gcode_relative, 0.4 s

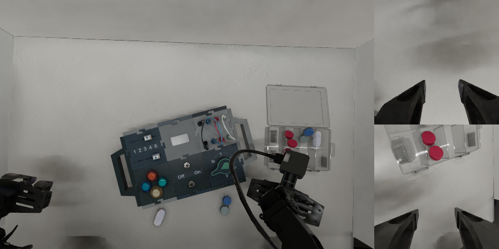R 253 -259 111, -11 -47 -88, -26 -84 48, 50. L 280 379 113, 0 1 -100, 26 97 1, 39. Camera 420 9 631, 3 -2 -100, 1 -100 2

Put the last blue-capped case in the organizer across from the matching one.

T1 G91 G1 X-38.0 Y32.3 Z-10.4 A2.6 B-11.5 C2.1 S50.0
T2 G91 G1 X0.0 Y0.0 Z0.0 A0.0 B0.0 C0.0 S39.7
